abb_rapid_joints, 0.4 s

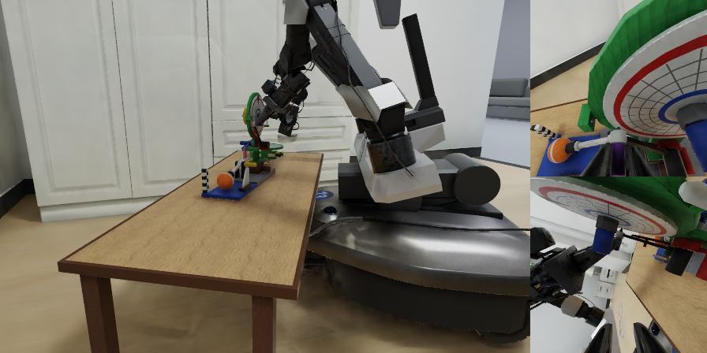R joints 12 116 -30 -38 76 8, 253 -111 479, -8 99 -15, 29 -12 -95, 20. L joints -63 120 -76 5 50 -30, 325 -2 499, 68 -1 -73, -15 -98 -13, 11. Camera 76 1048 600, 21 -95 -25, -98 -21 0
T_ROB_R: MoveAbsJ [11.6,115.7,-30.5,-38.2,75.7,8.1], vmax, fine, tool0;
T_ROB_R: g_MoveTo 19.9;
T_ROB_L: MoveAbsJ [-62.9,119.9,-76.0,4.7,50.4,-30.3], vmax, fine, tool0;
T_ROB_L: g_MoveTo 11.5;

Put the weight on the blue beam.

T_ROB_R: MoveAbsJ [9.5,113.4,-47.8,17.9,66.0,-36.5], vmax, fine, tool0;
T_ROB_R: g_MoveTo 19.7;
T_ROB_L: MoveAbsJ [-63.3,119.4,-75.8,5.2,50.6,-30.6], vmax, fine, tool0;
T_ROB_L: g_MoveTo 26.5;
